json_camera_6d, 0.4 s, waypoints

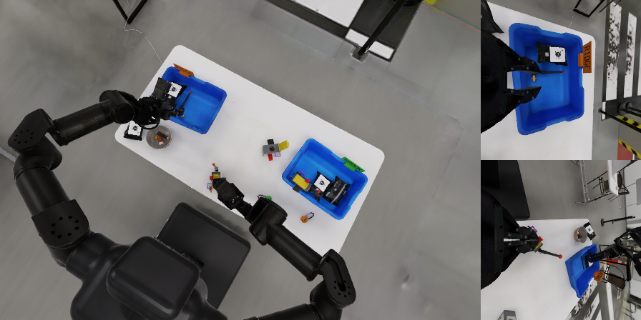R -101 93 1032, -51 -36 78, 70 -71 13, 0. L -282 -235 1112, 27 -24 93, 87 48 -12, 36. Camera 1152, 0 -17 -98
{"right": {"position": [-0.101, 0.093, 1.032], "rotation": [-0.507, -0.607, -0.612, 0.695, -0.707, 0.126], "gripper": 0.000}, "left": {"position": [-0.282, -0.235, 1.112], "rotation": [0.421, -0.840, -0.341, 0.866, 0.485, -0.125], "gripper": 0.036}}

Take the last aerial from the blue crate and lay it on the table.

{"right": {"position": [-0.101, 0.093, 1.032], "rotation": [-0.507, -0.607, -0.611, 0.695, -0.708, 0.126], "gripper": 0.000}, "left": {"position": [-0.290, -0.266, 1.167], "rotation": [0.402, -0.872, -0.278, 0.895, 0.439, -0.084], "gripper": 0.036}}
